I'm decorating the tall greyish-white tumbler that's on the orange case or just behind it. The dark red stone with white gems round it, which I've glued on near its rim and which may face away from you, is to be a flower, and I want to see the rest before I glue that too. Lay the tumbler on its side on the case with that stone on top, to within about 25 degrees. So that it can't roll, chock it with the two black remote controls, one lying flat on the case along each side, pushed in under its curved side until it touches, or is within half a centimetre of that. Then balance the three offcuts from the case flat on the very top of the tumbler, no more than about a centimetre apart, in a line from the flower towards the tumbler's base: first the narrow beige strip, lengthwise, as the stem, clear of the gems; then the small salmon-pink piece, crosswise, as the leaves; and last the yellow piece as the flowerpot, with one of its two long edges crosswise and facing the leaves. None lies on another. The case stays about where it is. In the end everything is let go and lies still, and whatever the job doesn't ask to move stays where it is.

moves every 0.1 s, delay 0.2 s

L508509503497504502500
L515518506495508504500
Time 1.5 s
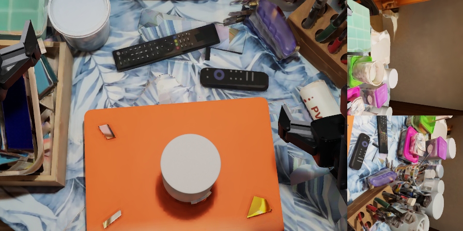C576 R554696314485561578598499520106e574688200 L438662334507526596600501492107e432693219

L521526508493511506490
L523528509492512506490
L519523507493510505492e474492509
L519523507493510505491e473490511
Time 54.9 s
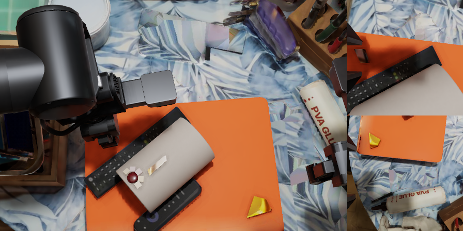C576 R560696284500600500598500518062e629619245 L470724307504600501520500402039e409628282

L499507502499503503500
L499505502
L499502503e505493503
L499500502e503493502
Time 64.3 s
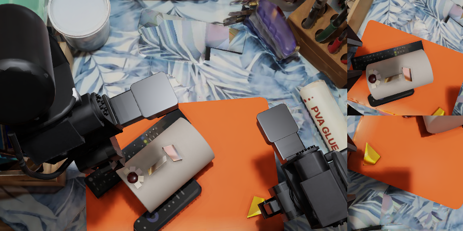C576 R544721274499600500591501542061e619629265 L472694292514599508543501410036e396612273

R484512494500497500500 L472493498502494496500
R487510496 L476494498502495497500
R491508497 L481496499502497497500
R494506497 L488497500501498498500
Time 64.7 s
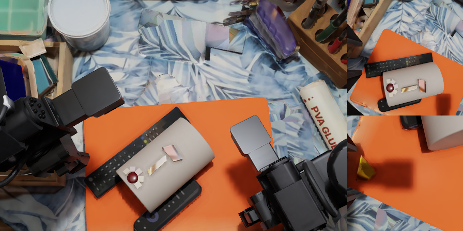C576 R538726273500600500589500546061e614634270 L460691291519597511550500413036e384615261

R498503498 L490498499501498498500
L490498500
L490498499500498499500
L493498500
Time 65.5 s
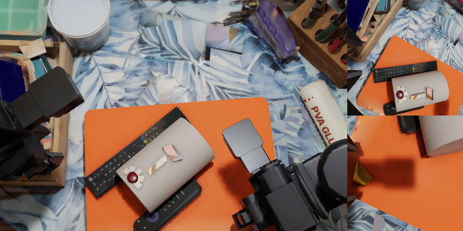C576 R536727272500600500589500546061e612635272 L452690291522596514554500416036e377616249

L496499500500499499500
hold
hold
hold
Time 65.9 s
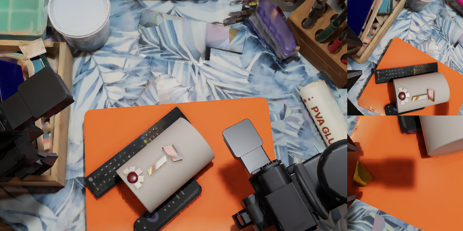C576 R536727272500600500589500546061e612635271 L450690291523596515555500416036e376617247

hold
R500507500
R500513500
R500513498
R500510498499501500500
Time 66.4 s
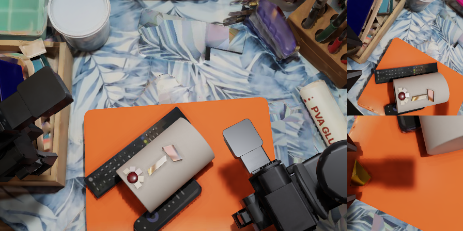C576 R536730272500600501589500546061e612636272 L451690291523596515555500416036e376617247

R499506499
R499505499
R499506500
R500507499
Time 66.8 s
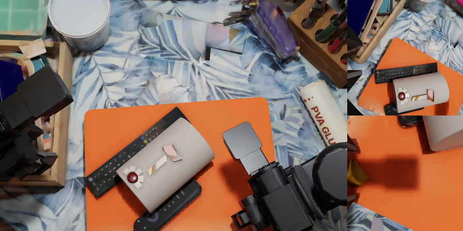C576 R536733272500600500589500545061e611638272 L451690291523596515555500416036e376617247

R500506499
R499506499
R499504500
R499502499500500500477
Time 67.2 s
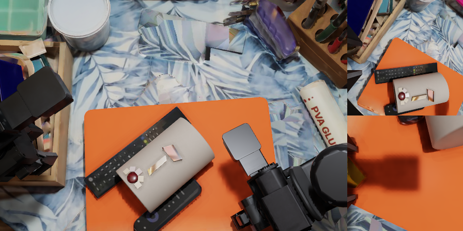C576 R537735272500600500589500545061e611639272 L451690291523596515555500416036e376617247

R499501499500500500477
R499500499500500500484
R499500500500500500493
R499500500500500500493
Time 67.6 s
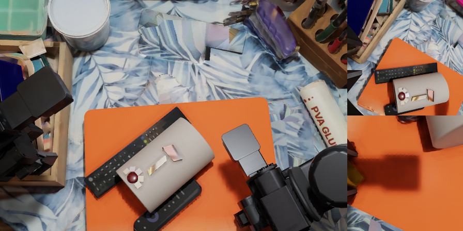C576 R537736272500600500589500545046e610639272 L451690291523596515555500416036e376617247

R499500499500500501493
hold
hold
hold
hold
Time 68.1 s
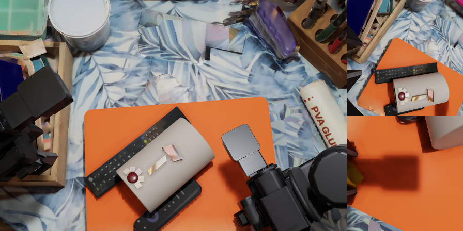C576 R536736272500600500589500545046e611639272 L451690291523596515555500416036e376617247

R499489500499503500490
R498478501499506500490
R490470511501512500490
R485468515502517500490
R480469517502519501490
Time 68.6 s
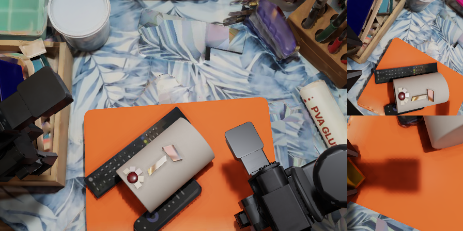C576 R535729272500600498593500536046e611638272 L451690291523596515555500416036e376617247

R479471517501519501490
R477473518501519501490
R475474518501519501490
R475475517501518501490
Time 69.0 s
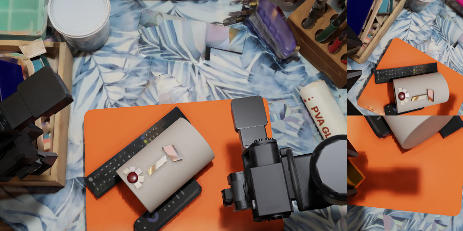C576 R528718279500600499600500507046e609637274 L451690291523596515555500416036e376617247

R474476517501518501490
R473478518500519501490e474492523
R472479518500519501490e471489525
R474480523502518499490
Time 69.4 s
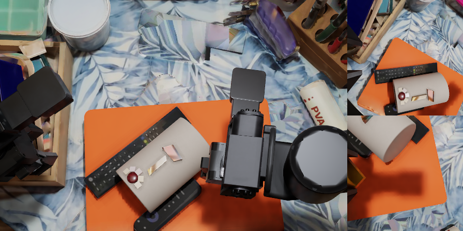C576 R519709285499600498598500478046e602637280 L451690291523596515555500416036e376617247

R474482520502517500490
R481488513501511501490
R484495510500509501490e481491512
R485499511500510500490e479491512
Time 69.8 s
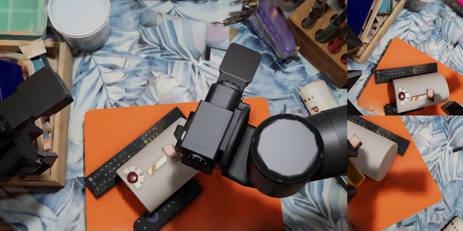C576 R510703292500600500590501457046e591636288 L451690291523596515555500416036e376617247

R485497514502509499490
R488498510500507500490
R492498506500504500490
R495502503500504500490
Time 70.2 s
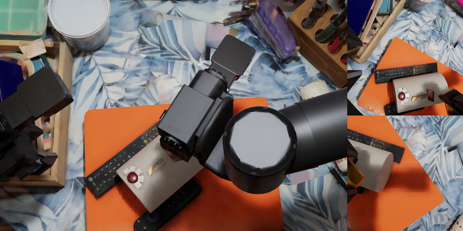C576 R505703296500600500584500445046e585635291 L451690291523596515555500416036e376617247

R496505502500504500490
R496506502500504500490
R497505501500503500490
R497505501500503500490
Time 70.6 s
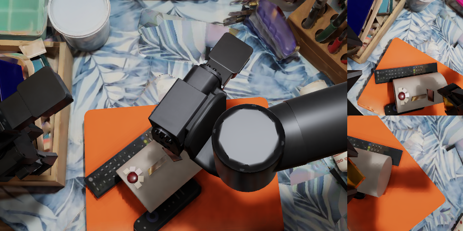C576 R504705297500600500580500440046e582636292 L451690291523596515555500416036e376617247

R497506502500504500490
R497505501500503500490
R498502500
hold
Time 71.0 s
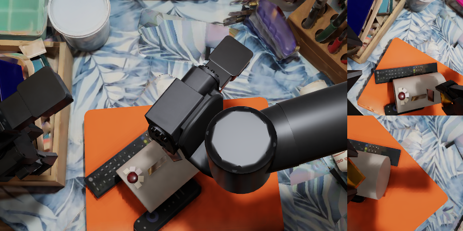C576 R503707298500600500577500437046e581638292 L451690291523596515555500416036e376617247

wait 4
R500504501
R500508500
R500510498
R500509498
